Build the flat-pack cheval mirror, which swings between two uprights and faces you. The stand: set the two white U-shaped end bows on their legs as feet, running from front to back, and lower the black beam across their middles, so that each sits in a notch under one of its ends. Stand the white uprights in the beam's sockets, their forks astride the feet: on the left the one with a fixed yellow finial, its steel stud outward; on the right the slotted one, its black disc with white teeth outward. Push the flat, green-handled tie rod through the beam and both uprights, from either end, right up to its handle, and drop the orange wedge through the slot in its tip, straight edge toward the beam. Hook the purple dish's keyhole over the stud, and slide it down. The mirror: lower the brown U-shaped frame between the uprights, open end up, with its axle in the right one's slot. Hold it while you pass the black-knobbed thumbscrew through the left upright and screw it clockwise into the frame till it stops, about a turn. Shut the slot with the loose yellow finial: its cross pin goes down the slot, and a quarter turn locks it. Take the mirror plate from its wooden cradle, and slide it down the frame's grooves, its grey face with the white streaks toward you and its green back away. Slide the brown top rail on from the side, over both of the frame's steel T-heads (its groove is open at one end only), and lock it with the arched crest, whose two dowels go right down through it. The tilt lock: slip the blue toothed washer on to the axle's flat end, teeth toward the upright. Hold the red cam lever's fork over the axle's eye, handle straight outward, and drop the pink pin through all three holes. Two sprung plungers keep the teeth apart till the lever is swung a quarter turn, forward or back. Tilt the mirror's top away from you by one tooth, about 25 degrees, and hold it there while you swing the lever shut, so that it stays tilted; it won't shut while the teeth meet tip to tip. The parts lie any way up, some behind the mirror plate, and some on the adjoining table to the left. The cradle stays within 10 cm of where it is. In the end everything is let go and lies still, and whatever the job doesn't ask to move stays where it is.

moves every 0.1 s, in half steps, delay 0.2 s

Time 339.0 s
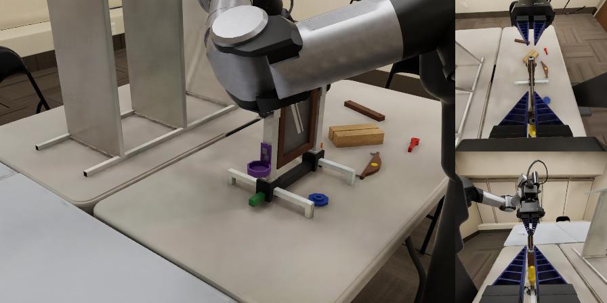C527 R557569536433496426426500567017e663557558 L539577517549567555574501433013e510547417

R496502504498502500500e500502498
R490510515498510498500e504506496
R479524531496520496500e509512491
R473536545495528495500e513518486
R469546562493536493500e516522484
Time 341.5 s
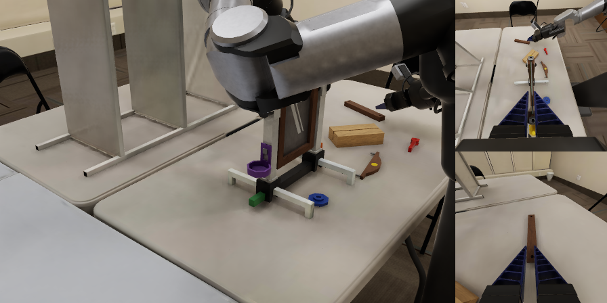C527 R622647623453545576585500553017e690574528 L539577516549567555574501433013e510547417

hold
hold
R495506507500500500509
R488512516500500500509
R484514522500500500505
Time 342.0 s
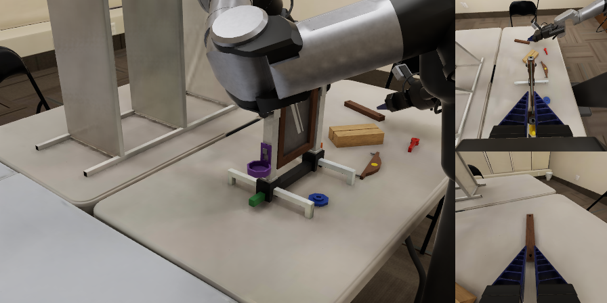C527 R623647624453545576585500552019e689575528 L539577516549567555574501433013e510547417

R490510515
R490510515500500500510
R488514518500498500510
R488512520500500500505
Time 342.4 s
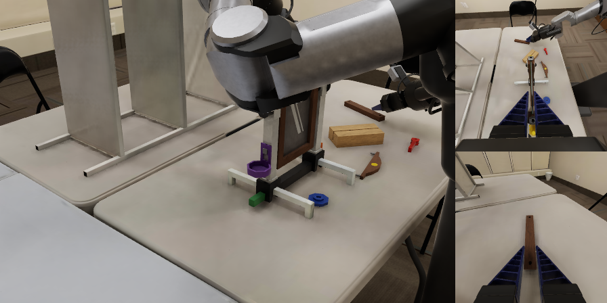C527 R621649627454545576585500552026e686576530 L539577516549567555574501433013e510547417

R490510519
R488510516500500500508
R491510513500500500508
R493506513
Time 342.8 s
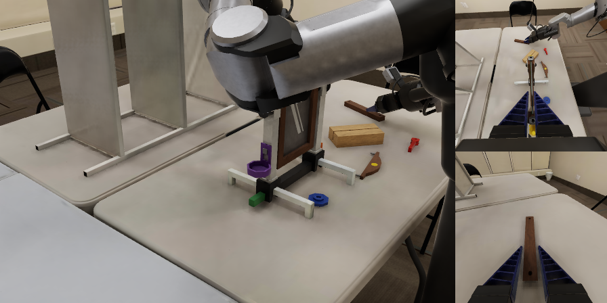C527 R619651631453545576585500552035e681578532 L539577516549567555574501433013e510547417

R493506511
R493506511
R493506511
R497502506
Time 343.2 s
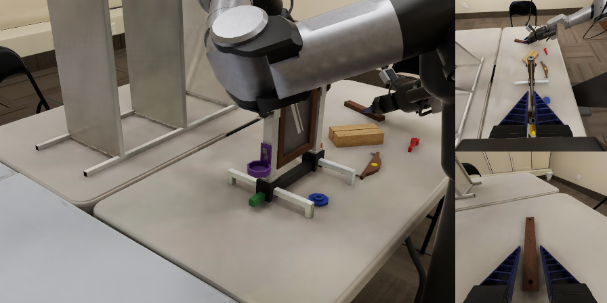C527 R617653633453545576585500552043e677580533 L539577516549567555574501433013e510547417

R496502504
R497504506
R495504507
R495504507
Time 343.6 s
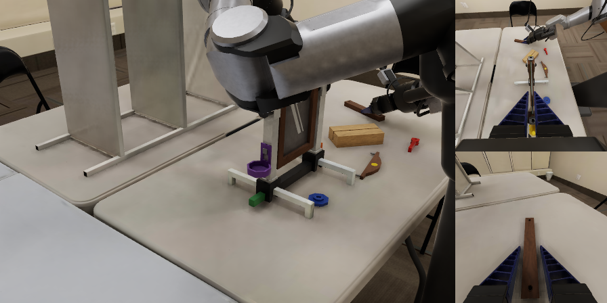C527 R616654635453545576585500552043e675581534 L539577516549567555574501433013e510547417

R495504507
R497502506
R498502504
R496502502
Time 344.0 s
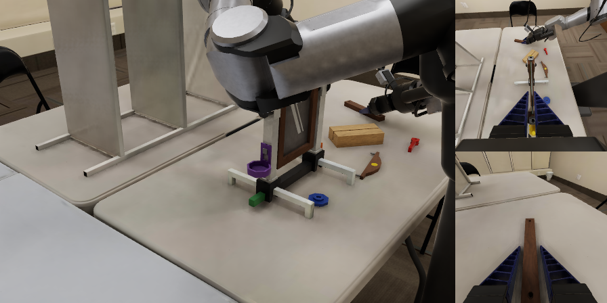C527 R615655636453545576585500552043e672581534 L539577516549567555574501433013e510547417

R495504505
R495504507
R497502506
R497502506
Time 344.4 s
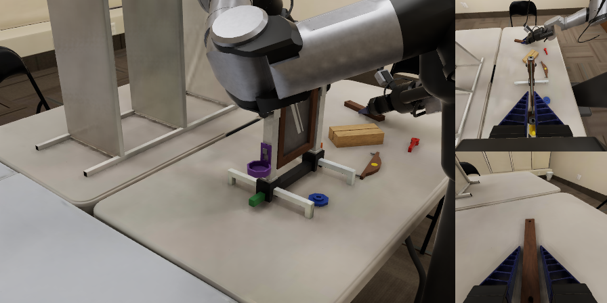C527 R615655637453545576585499552043e671582535 L539577516549567555574501433013e510547417

R495504507
R496504504
R498500502500500500460
R500500500500500500460
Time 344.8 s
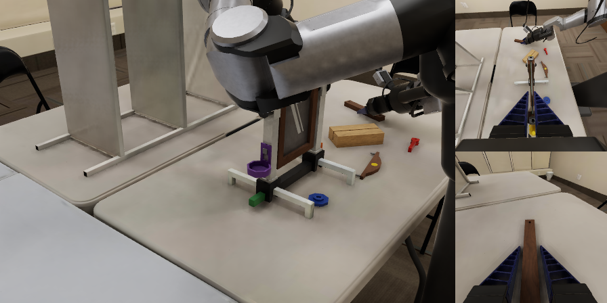C527 R614656638453545576585500552043e668582535 L539577516549567555574501433013e510547417

R498500500500500500472
R498498500500500500476
R500500500500500500476
R500498500500500500476
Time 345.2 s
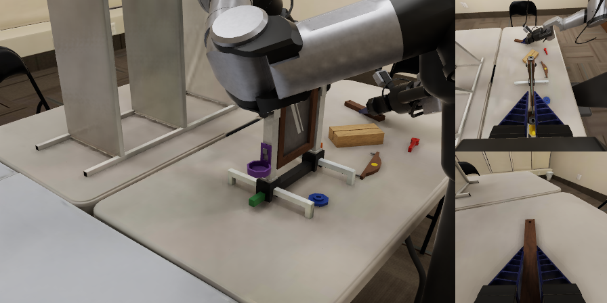C527 R614656638453545576585500552025e668582535 L539577516549567555574501433013e510547417

R500500500
hold
hold
hold
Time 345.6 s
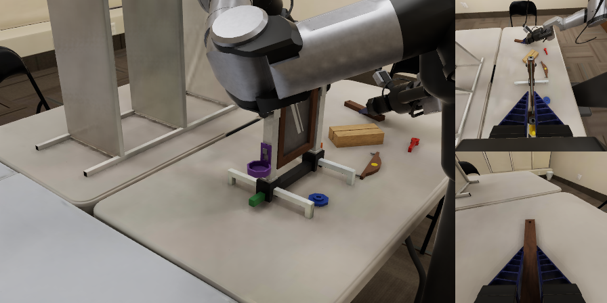C527 R614656638453545576585499552025e668582535 L539577516549567555574501433013e510547417

hold
L495478493504498496500e499498490
L481428478510494485500e496492470
L470392467518492480500e497488456
L472410471516494486500e498490464
L486462486507498493500e500496484
L496492498
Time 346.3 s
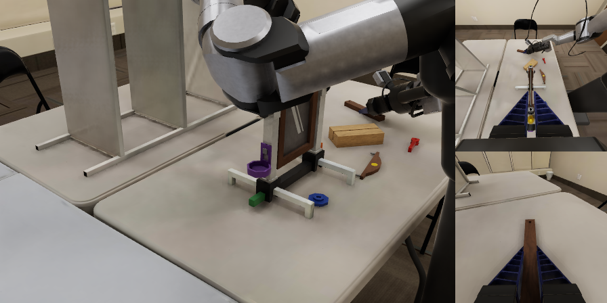C527 R614656638453545576585499552025e668582535 L536561511554557562576498435013e510546412

hold
hold
hold
hold
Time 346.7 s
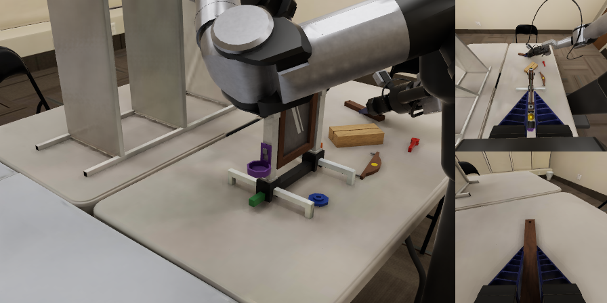C527 R614656638453545576585499552025e669581536 L534559510555555563576498435013e510545410

R500474502
R500450502
R496438498
R493444491
R495468493
R495494493
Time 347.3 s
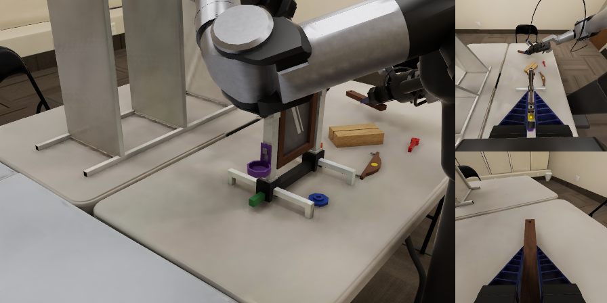C527 R614646639454545577586500552025e677574540 L534559510555555563576498435013e510545410

R500504496
hold
hold
R492496497498498502490e500498502
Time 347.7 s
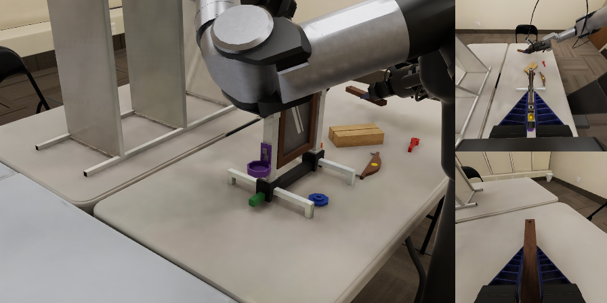C527 R614644638453545576585499553025e679571542 L534559510555555563576498435013e510545410

R463482494500490504490e497494508
R424460489503476508490e492488515
R391440479503466512490e487484524
R369424467506458515490e483478528
R353408449506450515490e480474533
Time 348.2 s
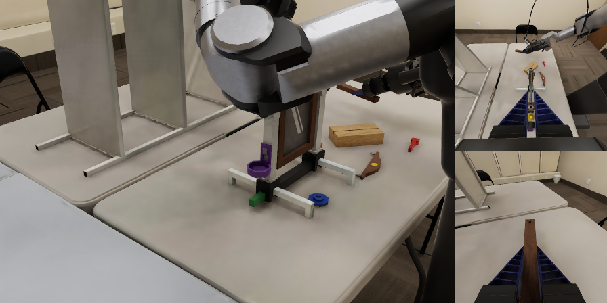C527 R603638637443542571579502562025e678569544 L534559510555555563576498435013e510545410

R351398429506442513490e478464539
R354390408508436513490e476460539
R368390387507434511490e476458537
R388390370509432507490e478454535
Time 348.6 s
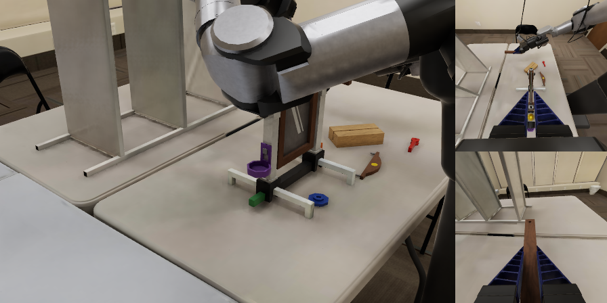C527 R573619624416532544549506587025e674563551 L534559510555555563576498435013e510545410

R413396357509430505490e480450533
R442406352508430501490e479448531
R473418354510432497490e483446526
R498428361509434493490e487446524
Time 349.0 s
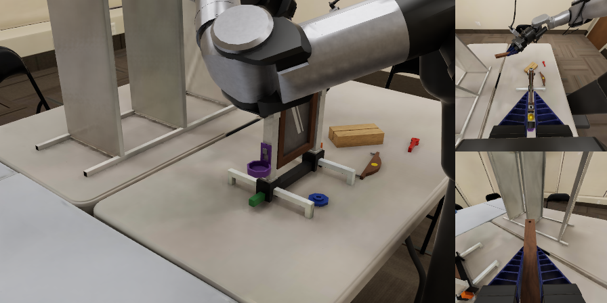C527 R552597596404527499500502600025e670554558 L534559510555555563576498435013e510545410

R521442371509438491490e488446520
R537452387511444489490e494450515
R549464404509450487490e495454511
R553470421509458487490e497458508
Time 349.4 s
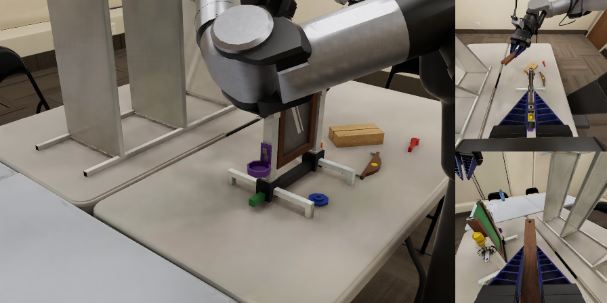C527 R553583568416533457454497589025e667543562 L534559510555555563576498435013e510545410

R555478437507464487490e500464504
R549484452507470489490e500470504
R537490470505480491490e500478502
R522494483504488496490e502488500
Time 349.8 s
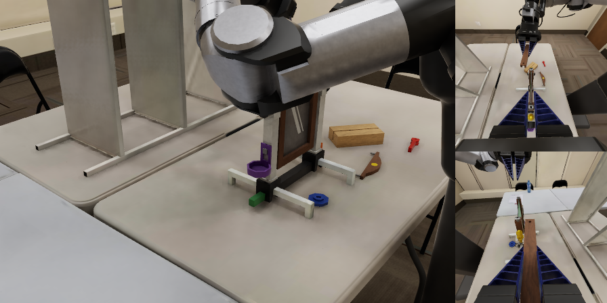C527 R563578553434542438431498573025e666535564 L534559510555555563576498435013e510545410

R511498493e502496500
R504500498
hold
hold
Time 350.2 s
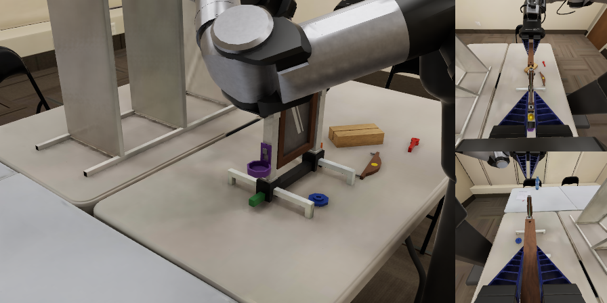C527 R567576549441546433425499566025e666532564 L534559510555555563576498435013e510545410

hold
R500500496
R497500494
R495500493
R495500493498500500490
R497500494
